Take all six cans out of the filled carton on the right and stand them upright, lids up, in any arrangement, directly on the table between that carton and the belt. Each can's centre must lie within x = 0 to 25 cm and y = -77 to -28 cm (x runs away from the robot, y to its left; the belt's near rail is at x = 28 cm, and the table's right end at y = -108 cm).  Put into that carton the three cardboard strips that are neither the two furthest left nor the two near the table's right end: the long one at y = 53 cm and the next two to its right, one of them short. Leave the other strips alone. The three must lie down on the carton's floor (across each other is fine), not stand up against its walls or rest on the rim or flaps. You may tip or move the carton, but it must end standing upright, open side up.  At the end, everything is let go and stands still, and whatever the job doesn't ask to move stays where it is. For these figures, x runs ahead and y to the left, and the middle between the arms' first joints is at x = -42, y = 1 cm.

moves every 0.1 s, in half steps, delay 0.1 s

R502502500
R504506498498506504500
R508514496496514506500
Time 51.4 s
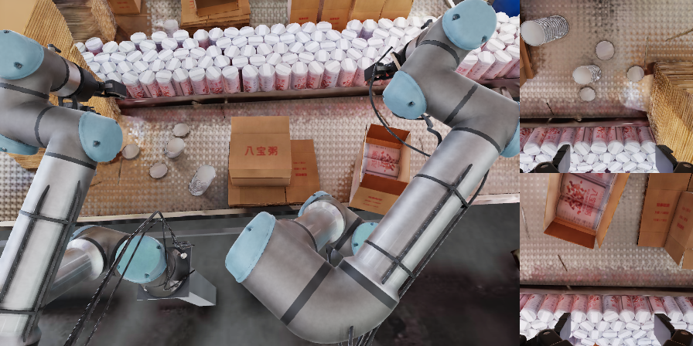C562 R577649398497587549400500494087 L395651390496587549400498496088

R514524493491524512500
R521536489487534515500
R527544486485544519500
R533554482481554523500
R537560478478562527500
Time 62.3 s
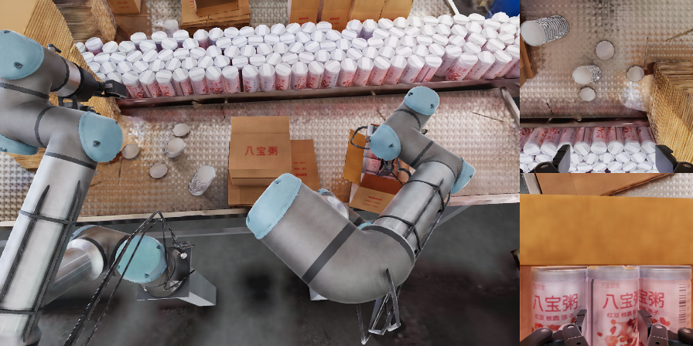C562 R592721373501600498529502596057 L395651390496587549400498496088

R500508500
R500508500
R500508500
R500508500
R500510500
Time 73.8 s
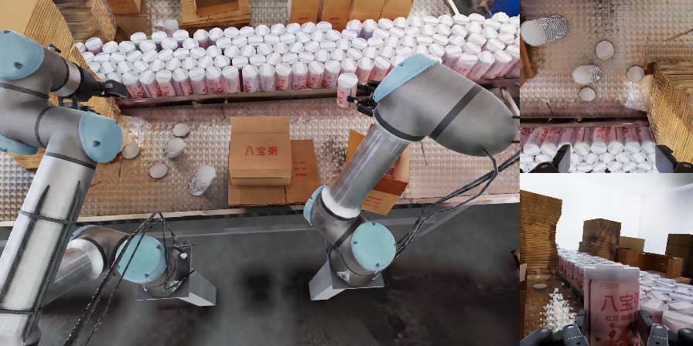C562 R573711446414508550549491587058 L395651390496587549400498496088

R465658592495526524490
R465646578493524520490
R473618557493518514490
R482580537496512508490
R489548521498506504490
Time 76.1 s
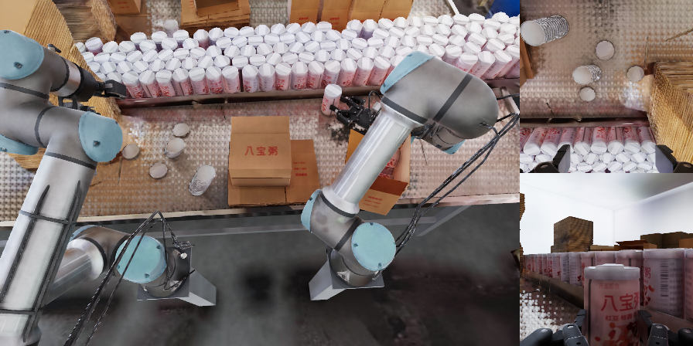C562 R568739459421500561561500579058 L395651390496587549400498496088

R500504500500500500519
R500502500500500500519
R500502498500500500519
R500502498500500500519
R500502498500500500517
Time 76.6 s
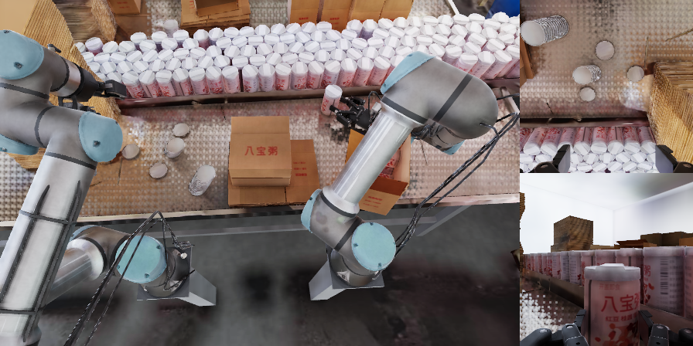C562 R568740459421500561561500579066 L395651390496587549400498496088

hold
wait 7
R502488498
R506478496
R508468494
R510462493
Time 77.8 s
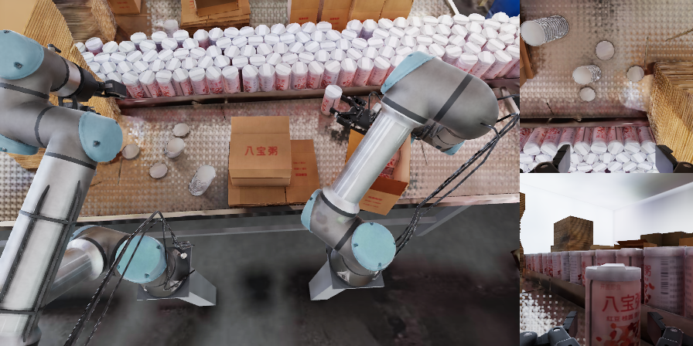C562 R568739459421500561561500579076 L395651390496587549400498496088

R510464493496498494500
R508468492494498492500
R508466492489494485500
R508464492481490475500
R508460492476488465500
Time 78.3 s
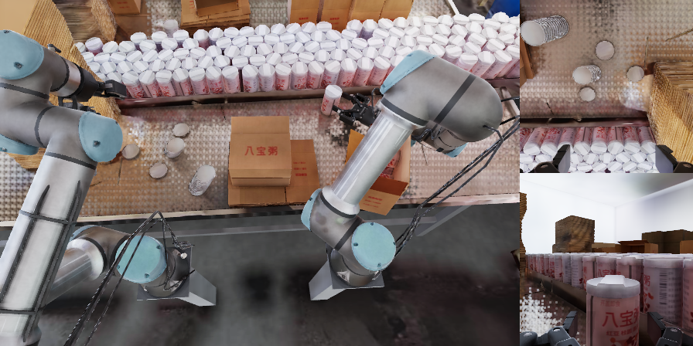C562 R570734458419505559559500581076 L395651390496587549400498496088

R508458494470486456500
R508458494467484450500
R508458494465484448500
R510458495465484448500
R512458495465484448500
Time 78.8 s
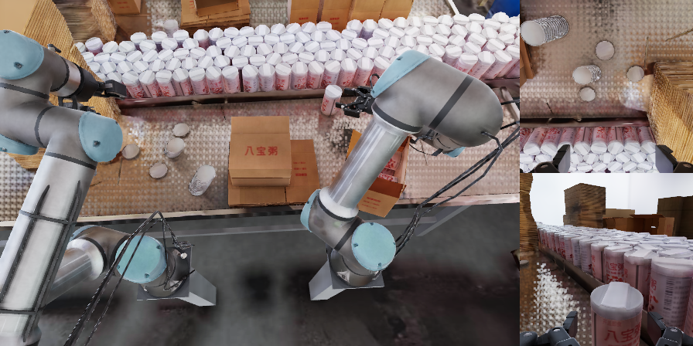C562 R571728456419532548551501586076 L395651390496587549400498496088

R512456495467484448500
R510456495467482450500
R510456495467482450500
R506464494474486462500
R504474496482490473500
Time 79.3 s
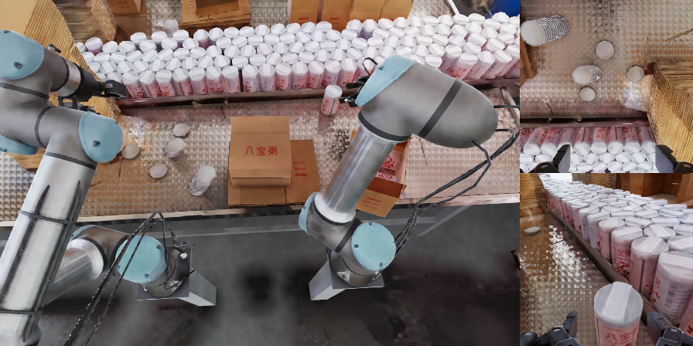C562 R572723455427560533544504590076 L395651390496587549400498496088

R502484498489496485500
R502490500494498492500
R500494500
R500494502
R500496502
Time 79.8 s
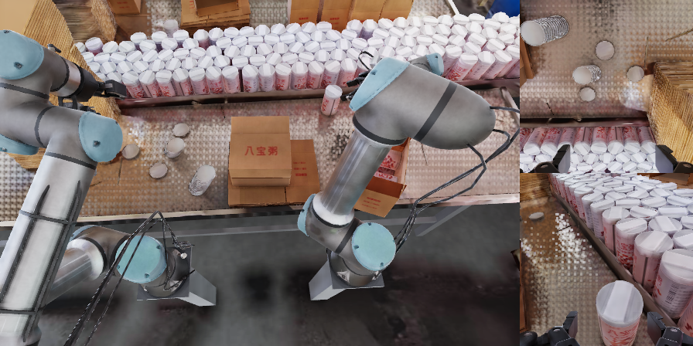C562 R573721455431566528542505590076 L395651390496587549400498496088

hold
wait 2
R502498494500500498500
R509494478496498492500
R523486451489494483500
R539476418482490471500
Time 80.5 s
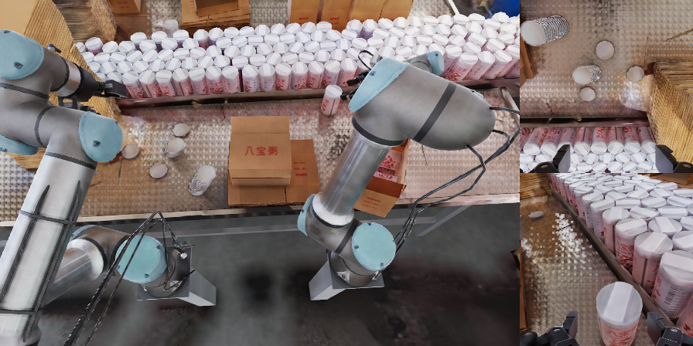C562 R573720454432568528542505591076 L395651390496587549400498496088

R555464383474486460500
R571448350469482450500
R583432318463480442500
R592416293458478437500
R595402273456476435500
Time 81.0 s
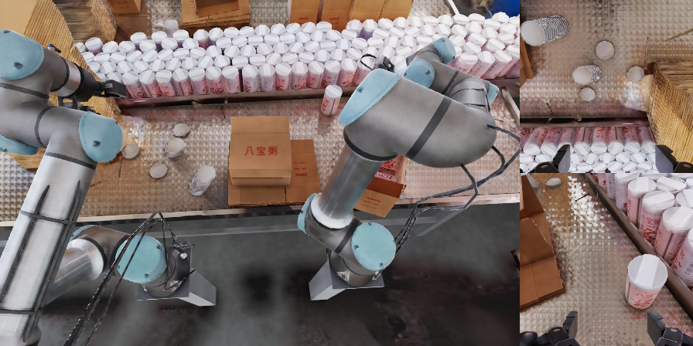C562 R582713433449585511536510593076 L395651390496587549400498496088

R574422320465482450500
R573414314465482450500
R571408314465482452500
R569400306463482452500
R565400311463482454500
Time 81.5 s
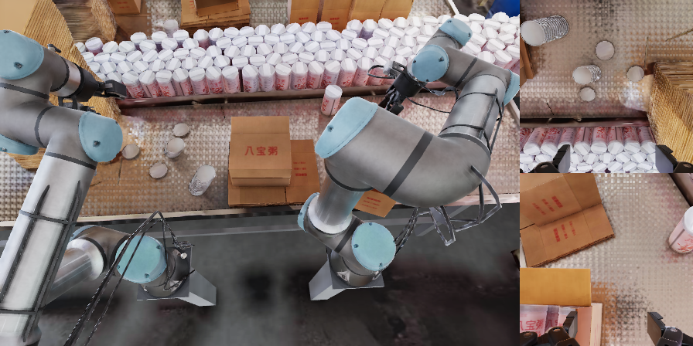C562 R594699404475596489530519593076 L395651390496587549400498496088

R554408335466484460500
R541428374474488470500
R527452417483492481500
R515472451491494489500
R507486474494498496500
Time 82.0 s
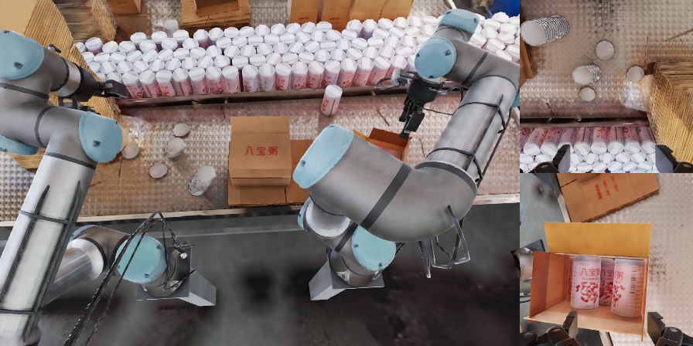C562 R600688385492596474528527592076 L395651390496587549400498496088

R505494488
R502498494
hold
hold
hold
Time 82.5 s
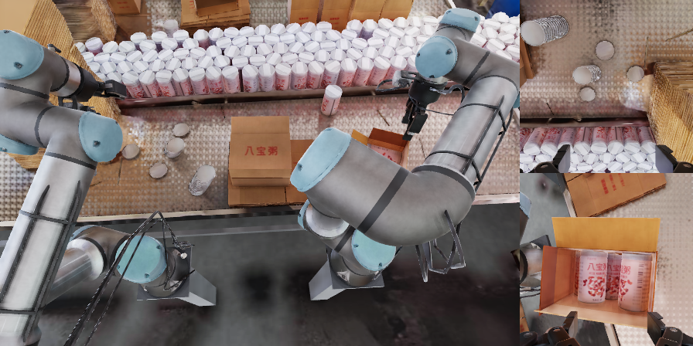C562 R601687382493596472528528592076 L395651390496587549400498496088

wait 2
R496514494
R485546475504502498500
R469590450506504496500
R450634425508506496500
R437662408508508496500
R431668404508510496500
R441644418508508496500
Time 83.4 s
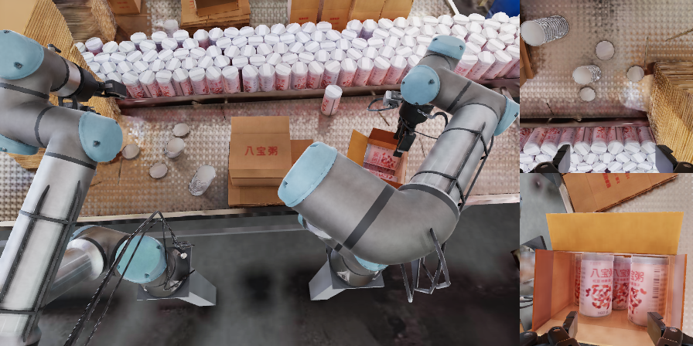C562 R595704373494597475531525592076 L395651390496587549400498496088

R457602443506506496500
R472562466
R485534481
R490516491
R496508496
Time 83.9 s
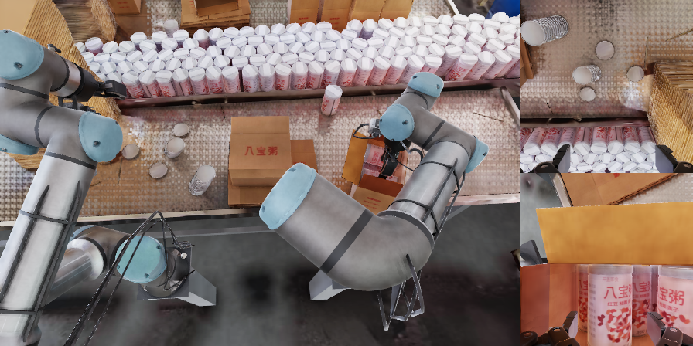C562 R590716366495597478534522591076 L395651390496587549400498496088

R498504498
hold
hold
hold
hold
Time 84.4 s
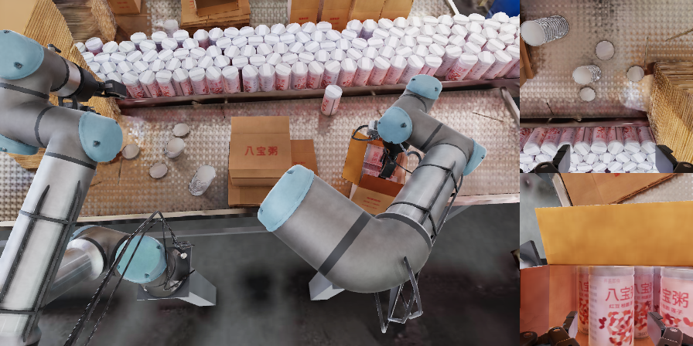C562 R590717366495598478534522591076 L395651390496587549400498496088

hold
R500510498
R498518496
R498522496
R498526494
R498528494
R498530494500498502500
R498524494
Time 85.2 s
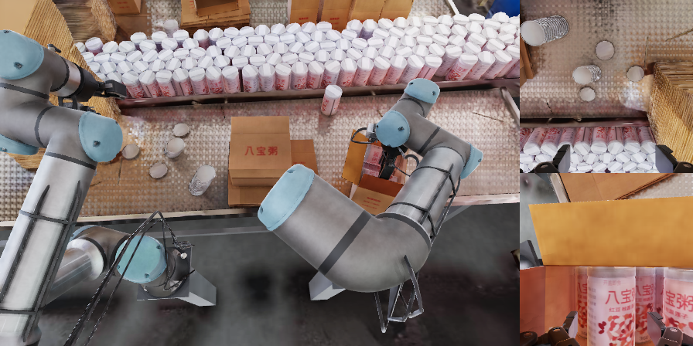C562 R590720365495598478534522592076 L395651390496587549400498496088

R498524494
R498522496
R498522496
R498522496
R500518496
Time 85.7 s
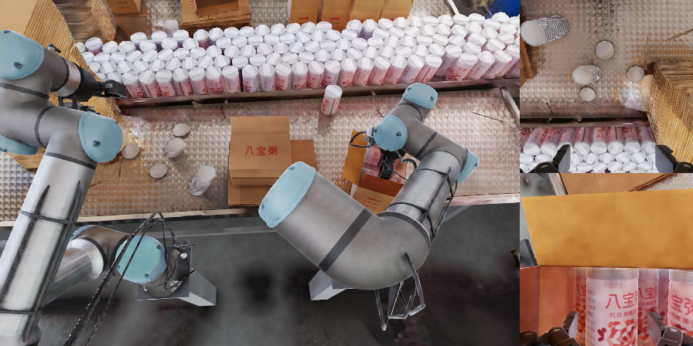C562 R590724364495598479533522592076 L395651390496587549400498496088

R500518496
R500516496
R500516496
R498514496
R498514496
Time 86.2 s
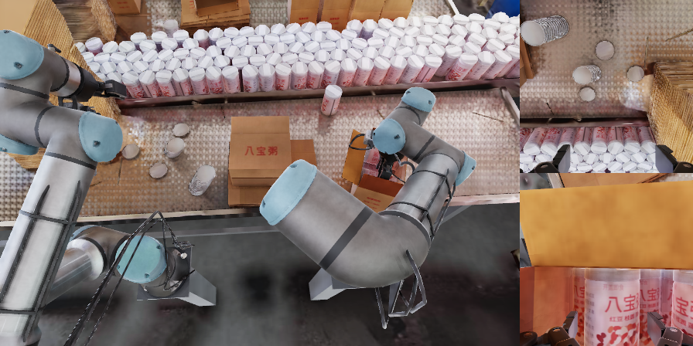C562 R590726364495598479533522592076 L395651390496587549400498496088

R498512496
R500512496
R500510496
R500508498
R500508498
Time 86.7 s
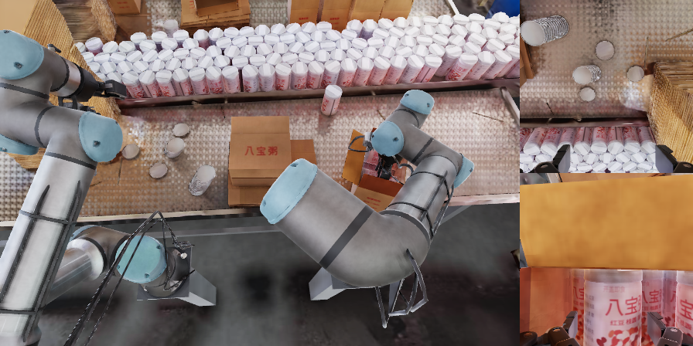C562 R589728363495598479533522592076 L395651390496587549400498496088

R500508498
R500508498
R500510498
R500510498
R500508498
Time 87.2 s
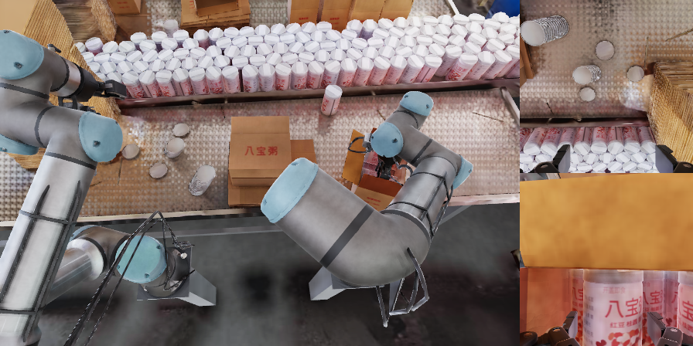C562 R589729363495598479533522592076 L395651390496587549400498496088

R500508496
R500508496
R500508496
R500506498498500500460
R500504498498500500460
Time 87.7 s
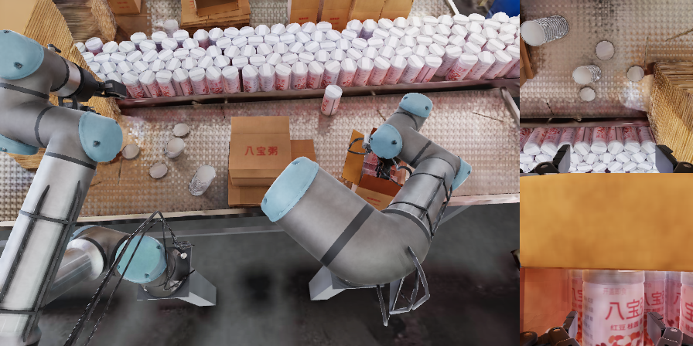C562 R589730363495598479533522592076 L395651390496587549400498496088

R500502498498500500460
hold
R498500500500500500460
R498500500500500500460
R500500500500500500460
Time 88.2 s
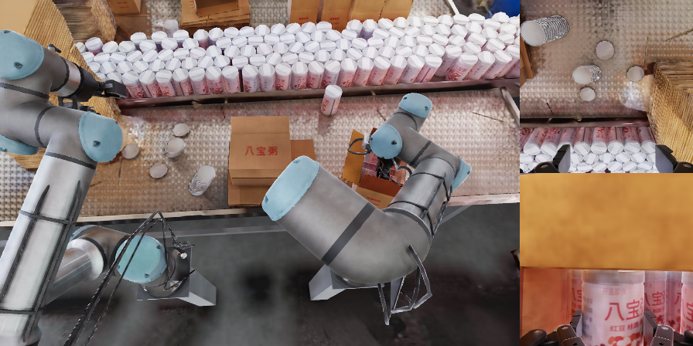C562 R589730363495597478533522592065 L395651390496587549400498496088

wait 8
R500490502
R500478504
R502466506
R501458510
R501454510
R502452508
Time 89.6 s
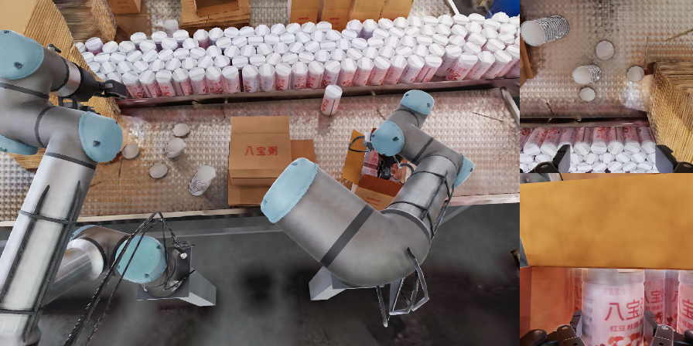C562 R589727363494597478533523592065 L395651390496587549400498496088

R502452508
R502452506
R500450506
R500450506
R500450506
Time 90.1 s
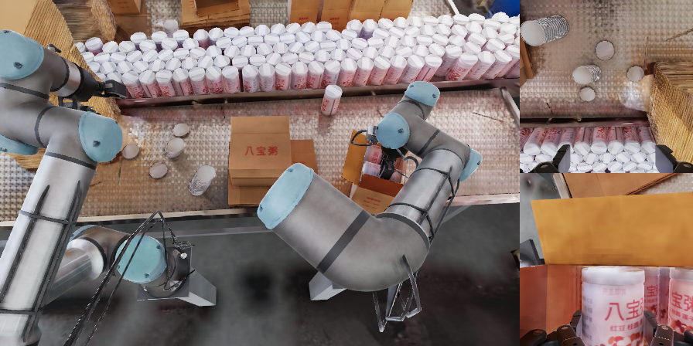C562 R590719364494597478533523592065 L395651390496587549400498496088

R500450506
R500452506
R500452508
R497454510502500504490
R495456514504500506490
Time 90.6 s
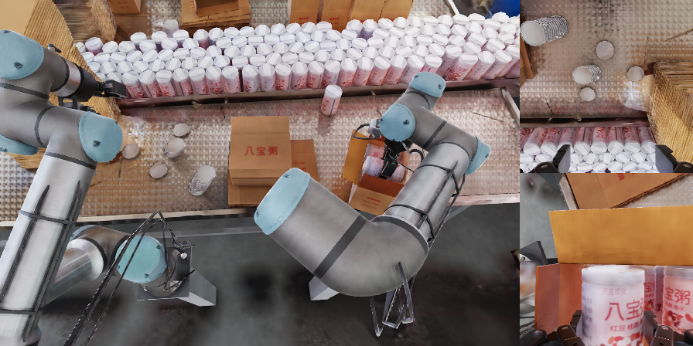C562 R590712365494597478533523592065 L395651390496587549400498496088

R493458518505500512490
R491462524505500514490
R488464529507500518490
R488468533507500522490
R486470535509498525490
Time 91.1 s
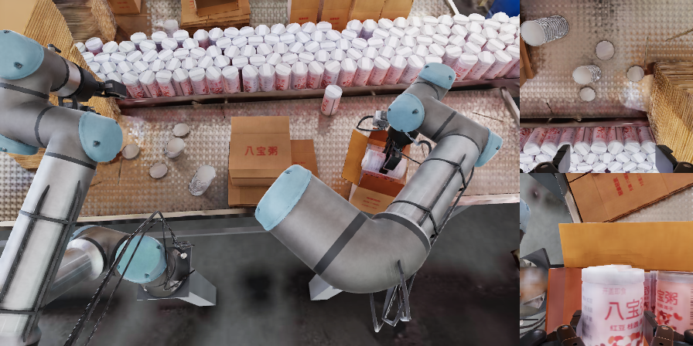C562 R588706368487597480531523592065 L395651390496587549400498496088

R486472537508498527490
R484472539510498527490
R484472539510500529490
R484472541510500529490
R484472541510500529490
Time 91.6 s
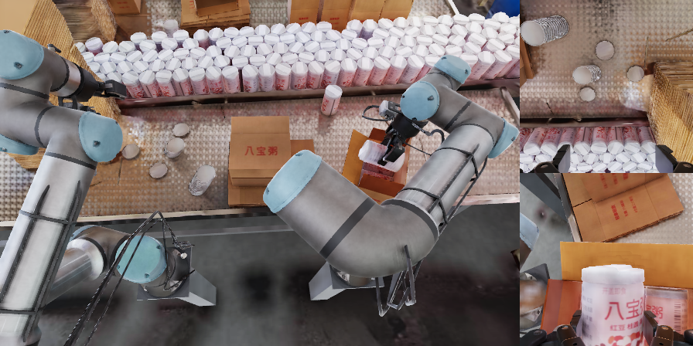C562 R586703372475595484528523593065 L395651390496587549400498496088

R484472541510500529490
R484472541510500529490
R484472541510498529490
R486472541508498529490
R486472539508498529490
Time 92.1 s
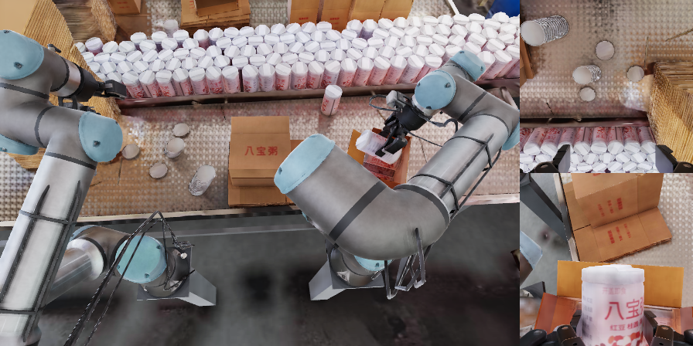C562 R583699379459591489523522595065 L395651390496587549400498496088

R486472539508500527490
R484472539510500527490
R484472541510500527490
R484472541510500529490
R484472541510500529490
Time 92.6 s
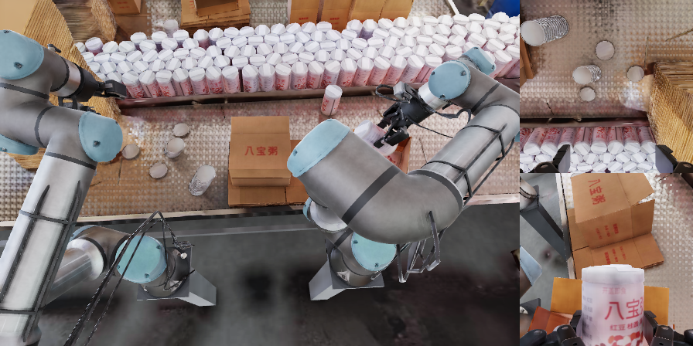C562 R581695384447584493520521596065 L395651390496587549400498496088

R484472541510500529490
R484472541510498529490
R484472539510498529490
R486472539508498529490
R486472539508500529490
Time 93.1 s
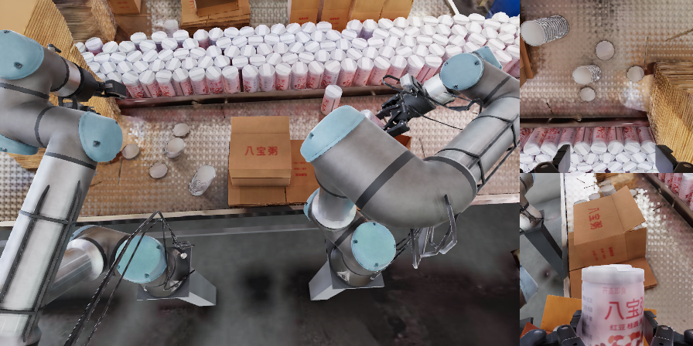C562 R578690390435575496516519597065 L395651390496587549400498496088

R486472539508500529490
R486472541508500529490
R484472541510500529490
R484472541510500529490
R484470541510500529490
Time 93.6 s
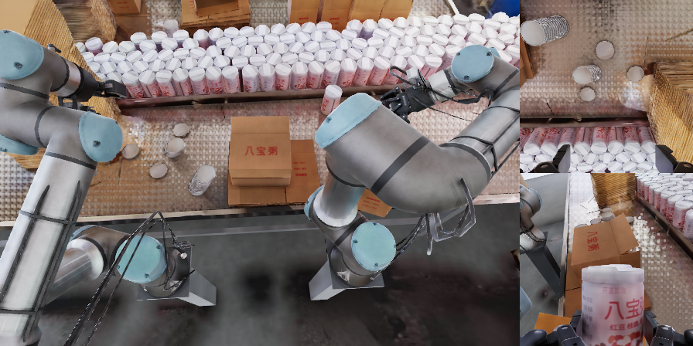C562 R576686396424565499513517598065 L395651390496587549400498496088

R488478531507500520490
R493484522505500514490
R495490514504500508490
R498494508
R498498504
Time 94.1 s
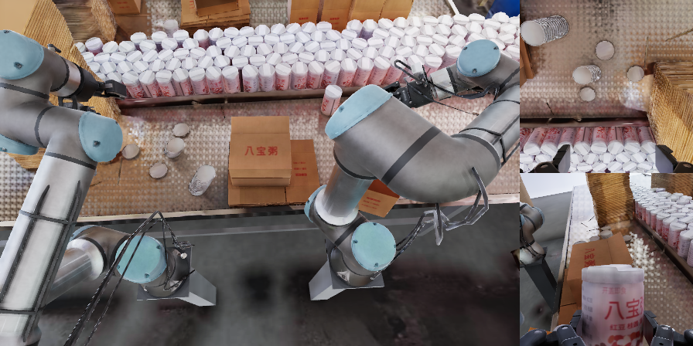C562 R575684400418558501512515598065 L395651390496587549400498496088

hold
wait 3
R500504506500498502490
R501516522503496510490
R501534546507492520490
R500558572510490535490
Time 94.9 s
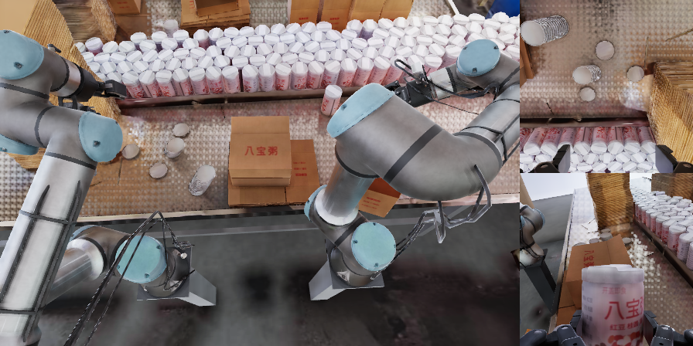C562 R574685401417555501510514598065 L395651390496587549400498496088

R498586598513488547490
R493616618517488555490
R487646629519492561490
R476672633518496563490
R467690628518500563490
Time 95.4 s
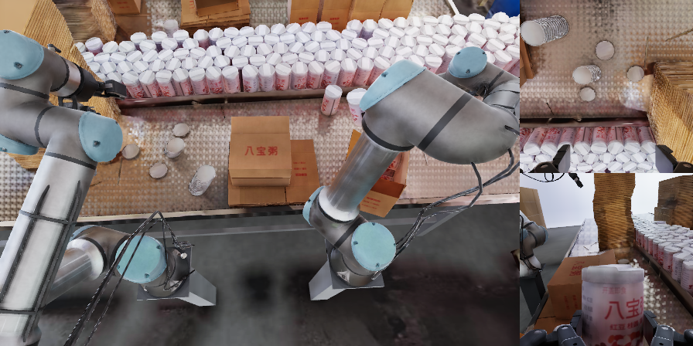C562 R574700418405531499501507600065 L395651390496587549400498496088

R457698616515504557490
R454692598513508551490
R456672576510508541490
R463634552506508528490
R474590533503506518490
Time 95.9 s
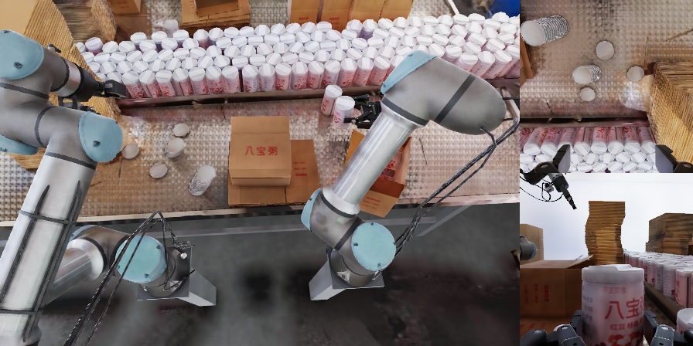C562 R568728433400505503503500600065 L395651390496587549400498496088

R483552517501504510490
R492528508
R496512504
R498506500
hold
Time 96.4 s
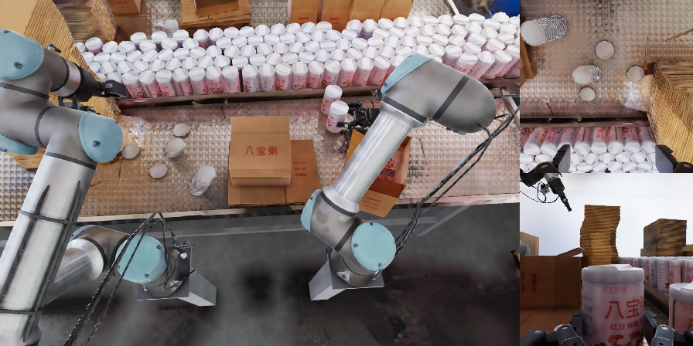C562 R566734436400500505505500600065 L395651390496587549400498496088

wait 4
R500510500
R500522500
R500528500
R500530500
R500526500
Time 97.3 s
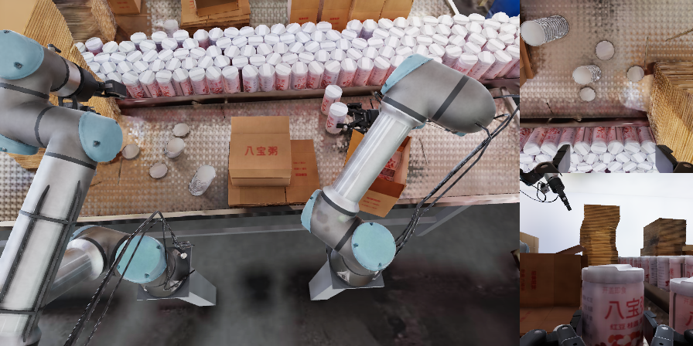C562 R565737436400500505505500600065 L395651390496587549400498496088

R500520500
R500514500
R500508500
R500506500500500500514
R500502500500500500511
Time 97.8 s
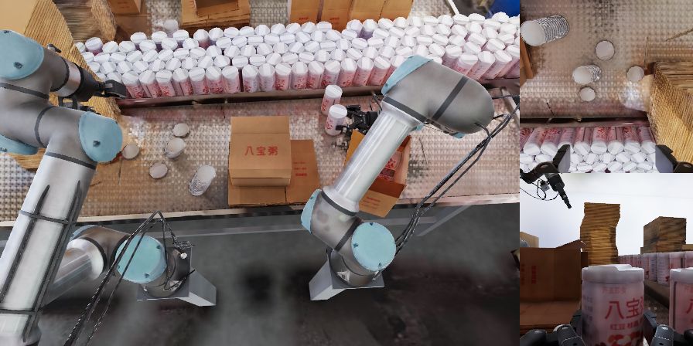C562 R565739436400500505505500600065 L395651390496587549400498496088

R500502500500500500511
R500500500500500500511
R500500500500500500510
hold
hold
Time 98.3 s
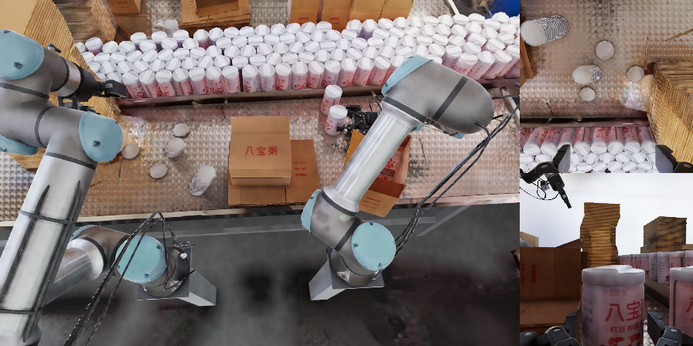C562 R565739436400500505505500600076 L395651390496587549400498496088

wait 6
R506490500
R510480501
R514470499
R518462501
R518458501499502490500
R516456501497504482500
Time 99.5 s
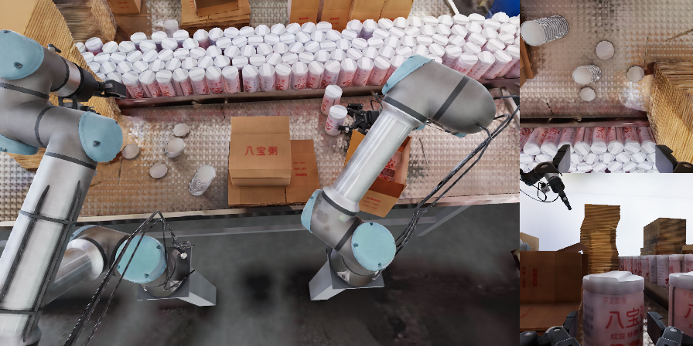C562 R567737435400500505505500600076 L395651390496587549400498496088

R514456501496506468500
R512458501495508456500
R512458501495510448500
R512458501493512444500
R514458501493514442500
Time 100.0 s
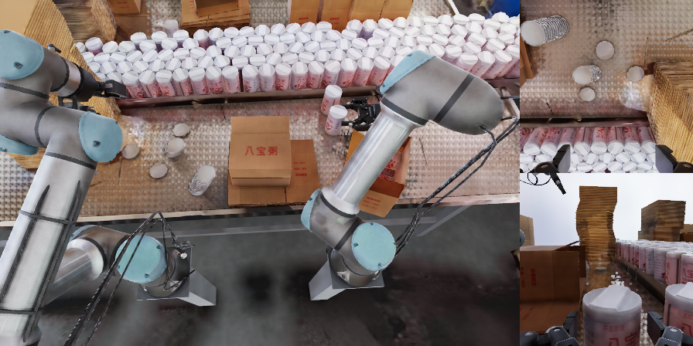C562 R569730435402520508508501600076 L395651390496587549400498496088

R514458501493514442500
R514458501493514440500
R512456501493514440500
R512456501493514440500
R512456501493514440500
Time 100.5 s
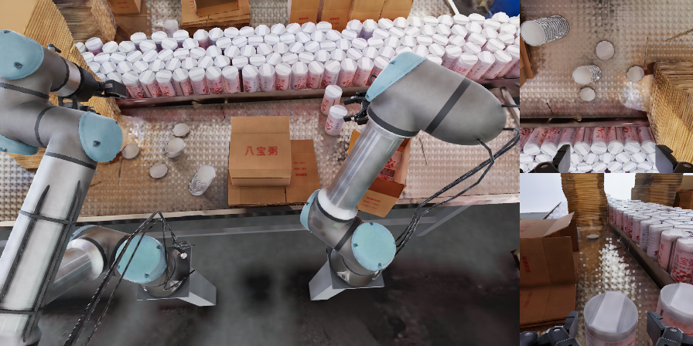C562 R571724435414550512515502599076 L395651390496587549400498496088

R510466501497512454500
R506476502498508468500
R504486502499506482500
R502492500501502490500
R500494500
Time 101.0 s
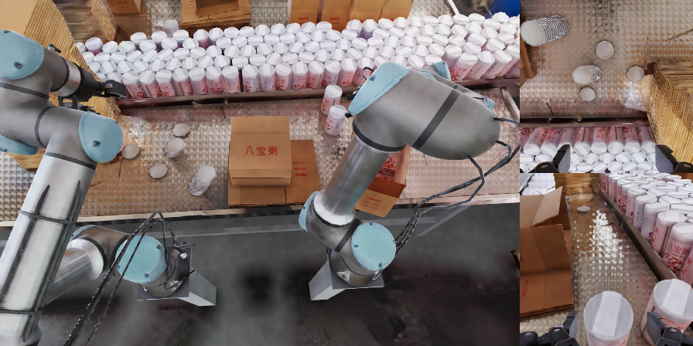C562 R572721436426565515520500598076 L395651390496587549400498496088

hold
R504492494
R517476481500500492500
R534454458501502484500
R556428427504504472500
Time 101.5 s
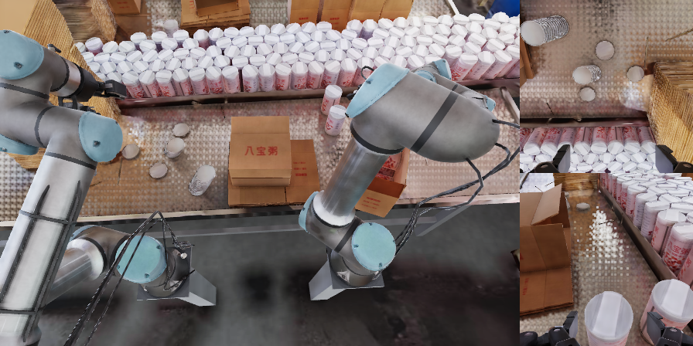C562 R573719434428568515520499598076 L395651390496587549400498496088

R574404394504504460500
R586386363503506448500
R592376333501508440500
R591372307498512434500
R582376288496516430500
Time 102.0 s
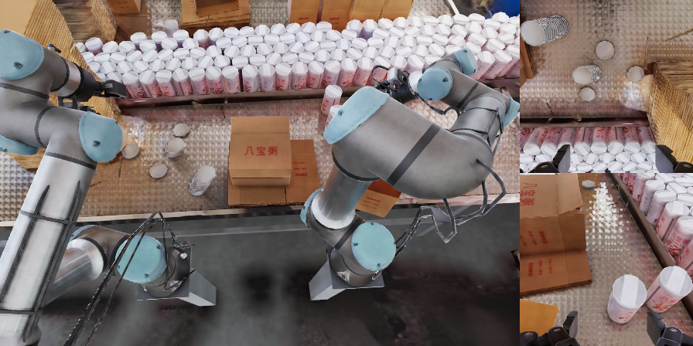C562 R585702416448583519522492597076 L395651390496587549400498496088

R571386276492518427500
R557398273488520427500
R541414278486522429500
R528430293486522435500
R514446319485522443500
